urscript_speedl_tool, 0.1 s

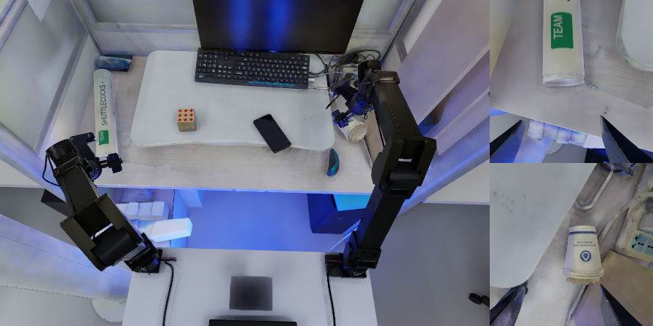R 352 789 580, 2 96 29, 85 -17 50, 74. L -438 834 416, -15 82 55, 96 0 26, 77. Camera 930, 1 89 46, 100 -1 0

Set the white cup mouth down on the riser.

speedl(in_tool([0.014, 0.049, 0.073, -0.02, -0.31, 0.00]), a=5) # right
rq_move(41) # right
speedl(in_tool([0.035, 0.069, -0.003, -0.03, 0.01, 0.06]), a=5) # left
rq_move(28) # left
